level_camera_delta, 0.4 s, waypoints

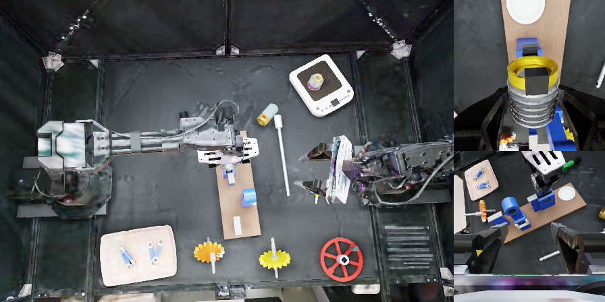R 177 792 141, -73 68 2, 25 24 94, 55. L 4 911 194, 1 100 -1, 99 -1 13, 48. Camera 1053, 0 97 23, 100 0 0

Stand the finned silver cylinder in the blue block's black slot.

R500500500500500500501 L500510500500500500457
